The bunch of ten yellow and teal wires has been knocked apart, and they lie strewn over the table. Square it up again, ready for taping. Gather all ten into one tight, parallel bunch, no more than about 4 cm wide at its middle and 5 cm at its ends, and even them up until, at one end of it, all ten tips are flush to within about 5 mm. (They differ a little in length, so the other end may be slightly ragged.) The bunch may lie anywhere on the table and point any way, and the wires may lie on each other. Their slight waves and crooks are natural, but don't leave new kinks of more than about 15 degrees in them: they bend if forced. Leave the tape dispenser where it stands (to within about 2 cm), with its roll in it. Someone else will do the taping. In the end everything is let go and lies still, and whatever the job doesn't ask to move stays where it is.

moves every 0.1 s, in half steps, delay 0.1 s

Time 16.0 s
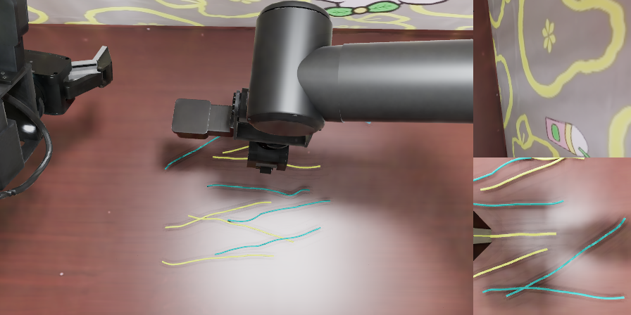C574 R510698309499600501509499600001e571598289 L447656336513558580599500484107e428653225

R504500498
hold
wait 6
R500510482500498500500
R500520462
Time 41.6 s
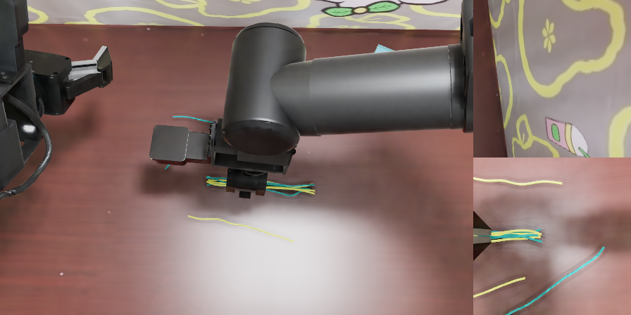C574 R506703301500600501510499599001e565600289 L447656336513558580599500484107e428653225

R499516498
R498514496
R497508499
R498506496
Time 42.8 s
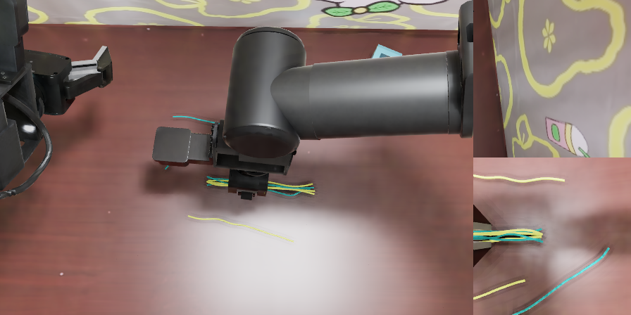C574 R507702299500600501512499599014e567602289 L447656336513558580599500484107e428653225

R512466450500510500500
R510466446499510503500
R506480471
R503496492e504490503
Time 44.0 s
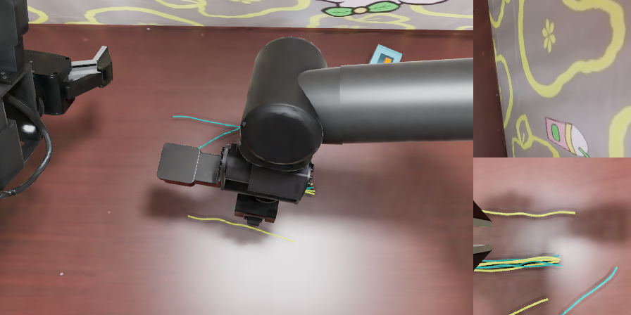C574 R508696290500600502518498598018e572603287 L447656336513558580599500484107e428653225

R473546462
R481552469
R492542484
R498530492
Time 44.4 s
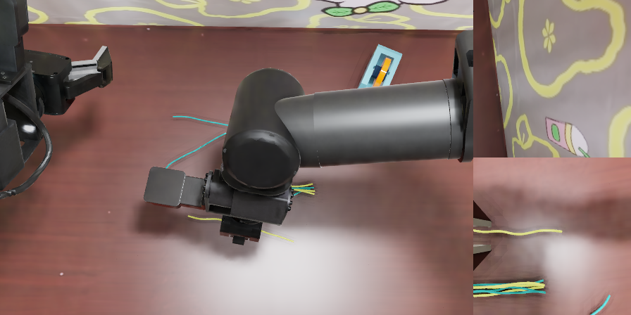C574 R504705284500600501517499599018e568608286 L447656336513558580599500484107e428653225

R500518500
R501512497
R499508498
R499506498
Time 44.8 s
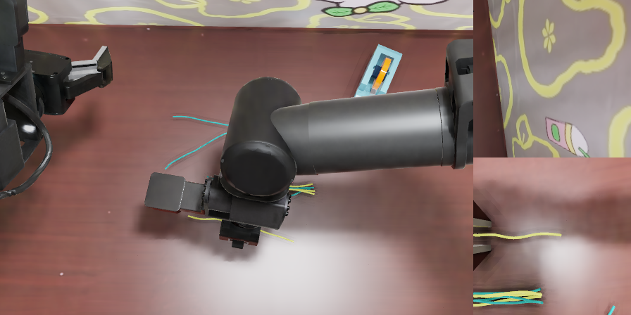C574 R504707284500600501517499598018e567610285 L447656336513558580599500484107e428653225

R500504500500502500482
R500504500500502500482
R500502500500500500491
hold
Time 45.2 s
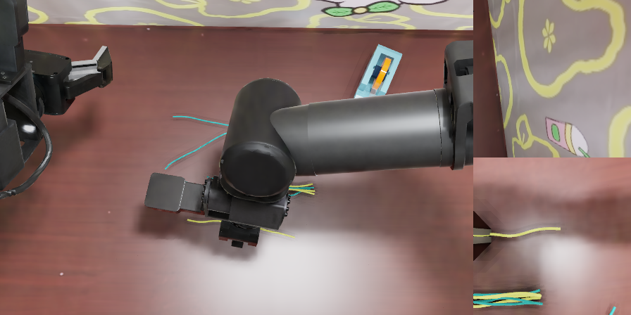C574 R504708284500600501518499598002e567610285 L447656336513558580599500484107e428653225

R502488499
R502476499
R515466522500492500500
R528462540500482500500
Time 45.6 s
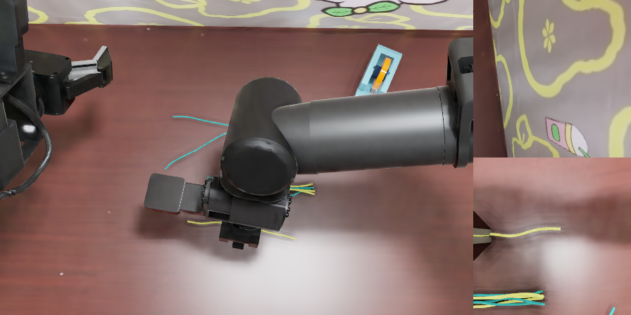C574 R505704284500600499515501599002e569607286 L447656336513558580599500484107e428653225

R537458549502480499500
R538460546502480499500
R524476531504488498500e512452512
R508490512e503476505
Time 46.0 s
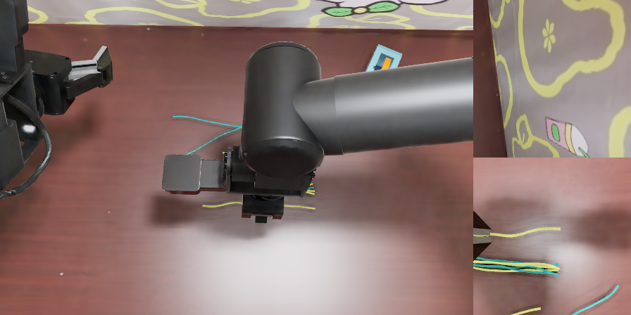C574 R511698292500600500503500600002e572599288 L447656336513558580599500484107e428653225

hold
hold
hold
R501508520500504500500
R501516539500508500500
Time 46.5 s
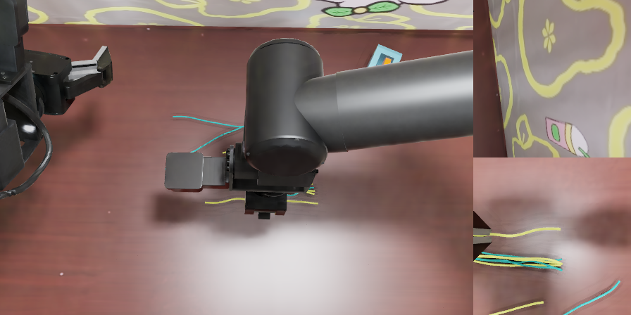C574 R511698293500600500503500600002e572597289 L447656336513558580599500484107e428653225

R502524541500510500500
R502526532500510500500
R501526515500506500500
R502524504
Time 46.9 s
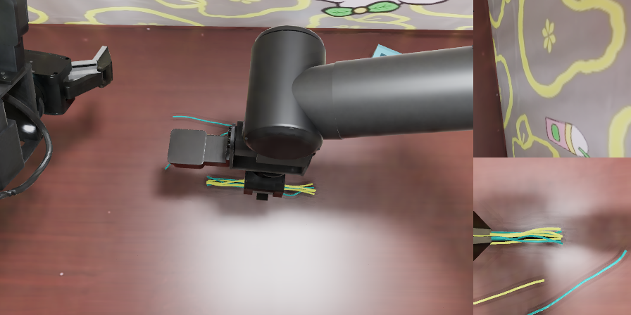C574 R511703300500600501509499600002e570598289 L447656336513558580599500484107e428653225

R500518496
R501514497
R497508499
R500506500
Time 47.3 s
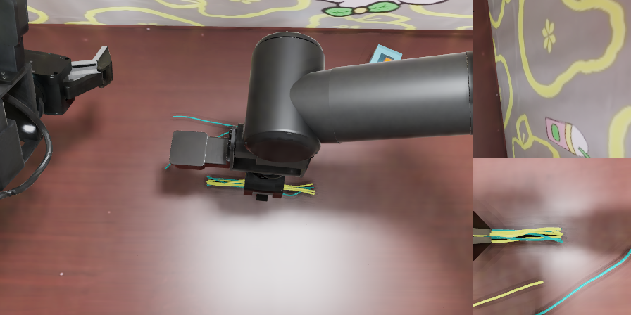C574 R512705300500600501509499600002e570600289 L447656336513558580599500484107e428653225

hold
hold
R499502498500500500514
R499502498500500500509
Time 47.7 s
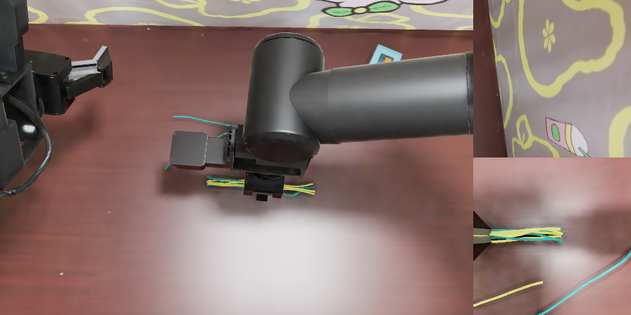C574 R512706300500600501509499600004e570600289 L447656336513558580599500484107e428653225

R500488500500500500508e507504497
R500474500e511498499
R517460525499484503508
R538450555500466500507
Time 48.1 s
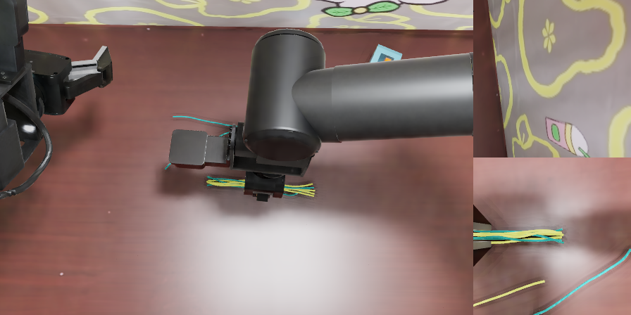C574 R512702300499600499504501600014e572596289 L447656336513558580599500484107e428653225

R555444573504462498505
R555444569504462498500
R538466542504478498500
R515486517504494498500
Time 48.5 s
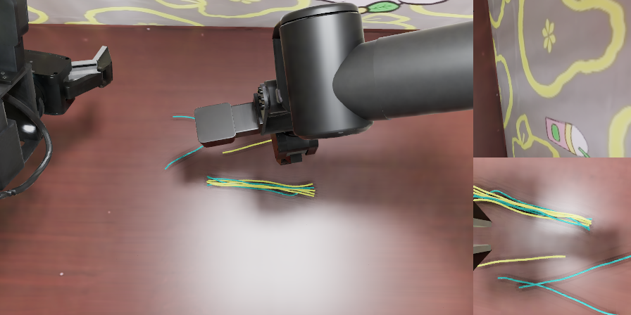C574 R520693312499600500482500598018e576584290 L447656336513558580599500484107e428653225

hold
hold
hold
R487520515500494500500
R475542532500490500500
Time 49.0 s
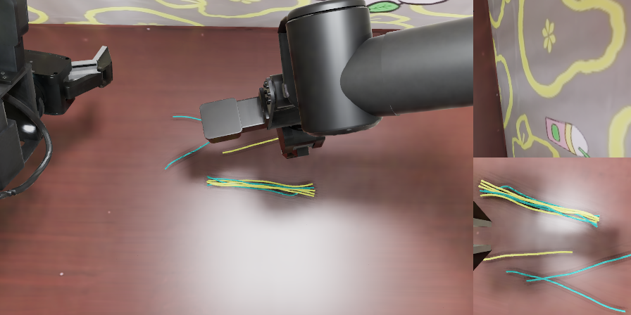C574 R521693314500600501479499598018e576582290 L447656336513558580599500484107e428653225

R480560527499490498500
R485568520499490498500
R494548510497494499500e488544497
R501528502e502534495
